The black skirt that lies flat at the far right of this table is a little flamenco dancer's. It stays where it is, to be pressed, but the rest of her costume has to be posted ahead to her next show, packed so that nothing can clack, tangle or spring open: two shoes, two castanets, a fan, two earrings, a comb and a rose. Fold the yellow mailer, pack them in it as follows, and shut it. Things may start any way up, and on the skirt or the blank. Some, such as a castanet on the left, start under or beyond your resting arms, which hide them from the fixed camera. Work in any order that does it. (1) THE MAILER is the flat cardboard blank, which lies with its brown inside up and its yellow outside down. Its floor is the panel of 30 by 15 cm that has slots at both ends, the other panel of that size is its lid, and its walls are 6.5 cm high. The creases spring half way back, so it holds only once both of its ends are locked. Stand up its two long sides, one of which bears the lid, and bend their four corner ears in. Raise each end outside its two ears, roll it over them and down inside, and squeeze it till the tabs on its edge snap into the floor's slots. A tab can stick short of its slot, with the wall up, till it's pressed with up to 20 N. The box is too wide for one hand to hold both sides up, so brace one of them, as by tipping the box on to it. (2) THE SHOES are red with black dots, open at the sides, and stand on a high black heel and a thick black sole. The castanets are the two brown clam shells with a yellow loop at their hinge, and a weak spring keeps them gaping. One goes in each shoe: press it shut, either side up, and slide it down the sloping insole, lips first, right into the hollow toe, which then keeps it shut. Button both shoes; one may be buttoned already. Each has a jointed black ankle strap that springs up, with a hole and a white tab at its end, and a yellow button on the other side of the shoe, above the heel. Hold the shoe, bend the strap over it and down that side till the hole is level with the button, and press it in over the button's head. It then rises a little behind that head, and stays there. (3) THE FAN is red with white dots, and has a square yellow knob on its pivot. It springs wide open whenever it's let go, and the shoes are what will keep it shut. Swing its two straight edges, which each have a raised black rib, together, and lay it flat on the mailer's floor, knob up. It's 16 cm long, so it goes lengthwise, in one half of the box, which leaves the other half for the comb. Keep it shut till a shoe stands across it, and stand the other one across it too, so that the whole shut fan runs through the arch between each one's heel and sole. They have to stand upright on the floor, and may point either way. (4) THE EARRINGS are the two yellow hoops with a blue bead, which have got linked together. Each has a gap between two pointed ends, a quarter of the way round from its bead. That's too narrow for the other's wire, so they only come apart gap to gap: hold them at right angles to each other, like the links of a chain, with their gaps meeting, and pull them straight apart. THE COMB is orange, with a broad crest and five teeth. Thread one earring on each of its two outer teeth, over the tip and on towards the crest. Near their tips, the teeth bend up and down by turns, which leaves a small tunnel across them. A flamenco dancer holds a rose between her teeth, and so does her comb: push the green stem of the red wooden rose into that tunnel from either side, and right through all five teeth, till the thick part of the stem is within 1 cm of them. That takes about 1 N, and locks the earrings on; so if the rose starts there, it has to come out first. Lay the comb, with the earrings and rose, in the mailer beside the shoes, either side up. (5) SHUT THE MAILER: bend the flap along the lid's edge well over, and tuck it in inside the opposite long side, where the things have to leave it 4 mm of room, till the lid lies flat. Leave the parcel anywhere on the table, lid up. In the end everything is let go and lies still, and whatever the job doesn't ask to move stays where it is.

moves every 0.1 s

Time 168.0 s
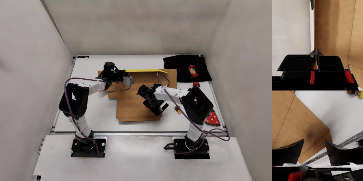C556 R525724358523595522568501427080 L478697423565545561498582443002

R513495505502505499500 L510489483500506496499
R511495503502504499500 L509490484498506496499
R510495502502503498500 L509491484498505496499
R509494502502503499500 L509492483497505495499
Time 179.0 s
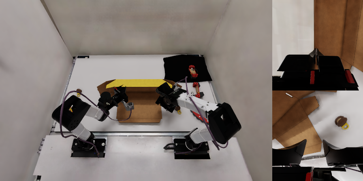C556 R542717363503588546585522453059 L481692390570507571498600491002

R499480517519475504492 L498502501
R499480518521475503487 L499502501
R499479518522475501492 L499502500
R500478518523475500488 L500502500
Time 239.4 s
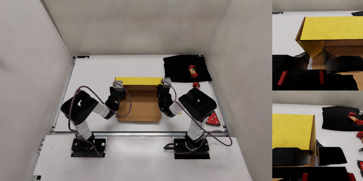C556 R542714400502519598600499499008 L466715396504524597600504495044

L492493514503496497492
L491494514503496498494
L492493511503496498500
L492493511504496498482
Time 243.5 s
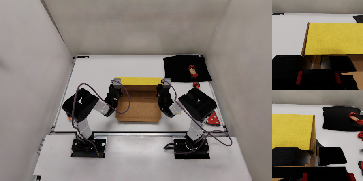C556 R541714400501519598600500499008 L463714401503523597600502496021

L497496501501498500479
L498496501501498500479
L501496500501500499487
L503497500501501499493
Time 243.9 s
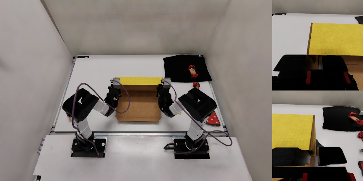C556 R541714400501519598600500499008 L462714401501522597600502499008

L503497500501501499493
L503497500501501499493
L503497500
L503497500
L503497500
L503497500
L503497500
L503497500
L503497500
L503497500
L503497500
L502497500
L502497500
L502497500
L502497500
L502497500501500499514
L502497500501500499508
L502497500501500499507
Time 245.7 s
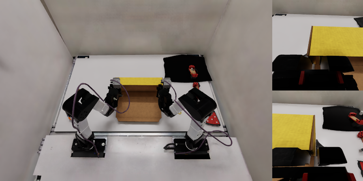C556 R541714400501520598600499499008 L462713402501521598600501499017

hold
L500503498
L500503498
L500503498
L500503498498501501514
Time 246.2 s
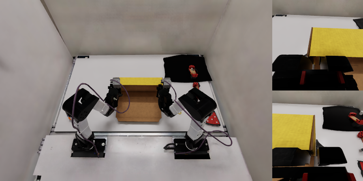C556 R541714400501520598600499499008 L462713402501520598600501499016

L500503498498501501514
L499503498498501501510
L499505498
L499505499
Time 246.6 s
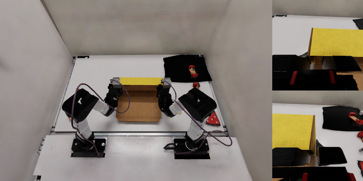C556 R541714400501520598600499499008 L462712402501520598600501499029

L500505499
L500504485498503501500
L500503472498506501500
L499503460498508501500
L497507454497509502500
L498510454497509502500
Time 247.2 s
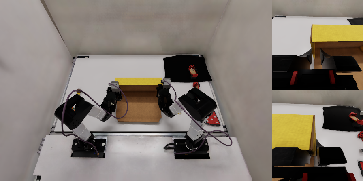C556 R541714400500520598600499500008 L462709392507518598600500493029

L498511454497509502500
L509512456493511501500
L518511459490512499500
L519515467487510500500
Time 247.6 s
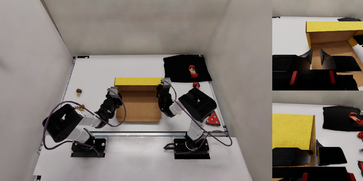C556 R541714400500520598600499500008 L468704380519515597598494481029

L519524465483510503500
L520530464480510506500
L520527468481510506500
L522520468481509506495
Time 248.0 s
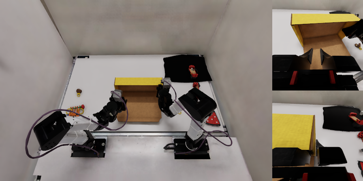C556 R541714400500520598600499500008 L476705371531525592595490471029

L522520467480509508495
L519522469481508509500
L520522466480508511494
L518524465479507514494
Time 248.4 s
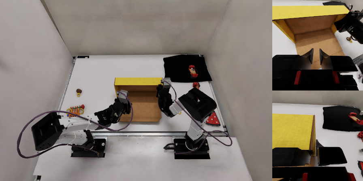C556 R541714400500520598600499500008 L485703363539537585592487463022

L516522468480507514500
L518522466480506517494
L515527465479505521495
L512527467480504522500
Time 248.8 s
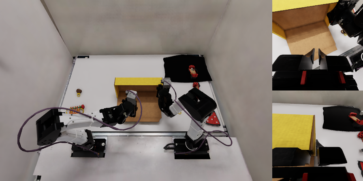C556 R541714400500520598600499500008 L496702354542551575590488458015

L511528464482504523495
L506531463483502523495
L499531470486501521500
L491535472490500517500
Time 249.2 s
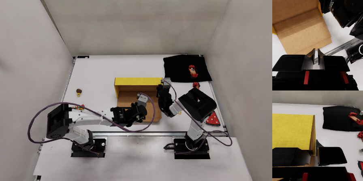C556 R541714400500520598600499500008 L504704345539564566588494454011

L483536478493498513500
L483536480496498511500
L483533485497498511500
L480536489498498512489
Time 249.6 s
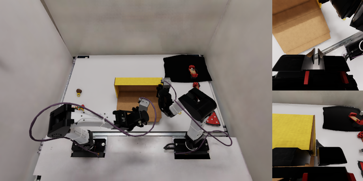C556 R541714400500520598600499500008 L505707339539567563588493453008

L479534492499497511489
L479534492499497511500
L481532492499498511500
L483530493500498510500
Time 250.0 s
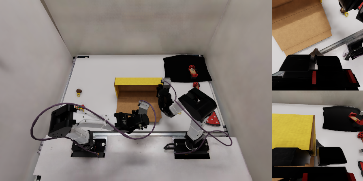C556 R541714400501520598600499500008 L504710336538568563589493454000

L482529494500498510500
L482529494500498510500
L482528496500498509500
L483525499500498509500
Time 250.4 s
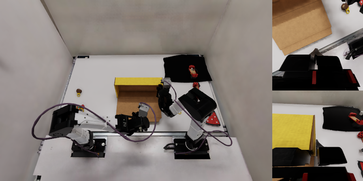C556 R541714400501520598600499499008 L504713334537569562589494454000

L482523500501498509500
L483521501501498509500
L483521501501498509500
L483522502501499509500
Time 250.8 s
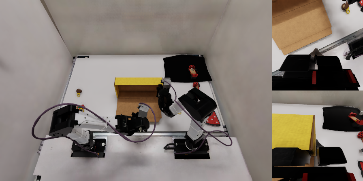C556 R541714400501520598600499499008 L504713334537568563589493455000

L483522502501499510500
L483522501501499510500
L483521501500499510500
L483521501500499510500
L483521501500499510500
L483521501500499510500
L483520501500499510500
L483520501501499510500
L500500500500500500500
hold
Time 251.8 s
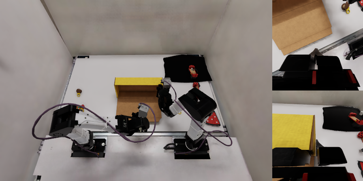C556 R541714400501520598600499499008 L504713334538568563589493455000

hold
L498502500
L497503500
L497504500
L497503500
L490509500500500506500
L484514501500499509500
L483515501501499510500
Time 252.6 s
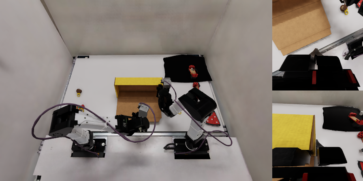C556 R541714400501520598600499499008 L504712334538568563589492455000

L479519502501499512500
L476521502501499513500
L475522502501498514500
L473524502501498515500
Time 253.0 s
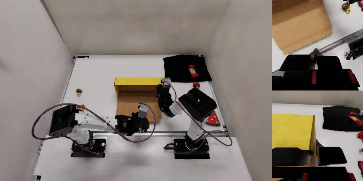C556 R541714400501520598600499499008 L503713334537568563589494455000

L473525503501498515500
L475523502501499514500
L477521502501499512500
L481519501501499510500
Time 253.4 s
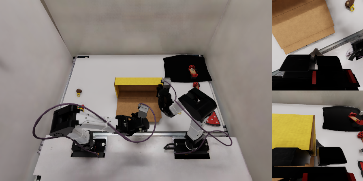C556 R541714400501520598600499499008 L502714334534569563589497455000

L485518501500499508500
L487518500500499507500
L487518501500499507500
L487518501500500507500
L487517501500500507500
L487517500500500507500
L486518500500500507500
L486518500500500508500
L486518500500499508500
L486518500500499508500
L486517500500499508500
L486517501500500507500
L486517501500500507500
L486517501500500507500
L486517500500500507500
L500500500500500500500
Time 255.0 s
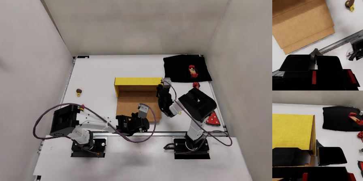C556 R541714400501520598600499499008 L502715334534569563589497455000

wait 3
L496504501500500502500
L494506501500500503500
L492508501500500504500
L491510501501500505500
L489513500501500506500
L487514501501499506500
L487514501501499506500
L487514502501499506500
L488514501500499506500
L488514501500500506500
L488514500500500506500
L488514500500500506500
L488514500500500506500
L488514500500500506500
L489514500500500506500
L489514500500500506500
L489513500500500506500
L490513500500500505500
L490513500500500505500
L490512500500500505500
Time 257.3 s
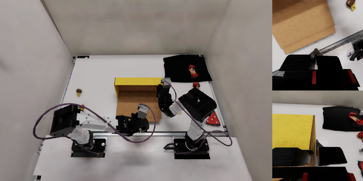C556 R541714400501520598600499499008 L502715334534570563589497455000

L491511500500500505500
L491511500500500505500
L491511500500500505500
L491511500500500505500
L491511500500500505500
L492510500500500505500
L494508500500500504500
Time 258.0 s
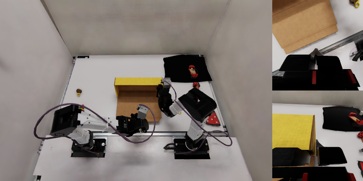C556 R541714400501520598600499499008 L500717334532571563589499455000

L496504501
L497502501
L497502501
L497502501
L497502500
L497502501
L497501501
L497501501
L497501501
L497501501
L497501501
L498501501
L498501501
L498501500
L498501500
L498501500
L498501500
L498501501
L498501501
L498501500
L498501500
L498501501
L498501501
L498501501
L498501500
hold
L498507502500499503500
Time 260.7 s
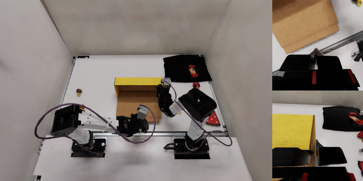C556 R541714400501520598600499499008 L500718334531571563589500455000

L498513503500499505500
L499518504500498507500
L500518505500498507500
L502515506500498506500
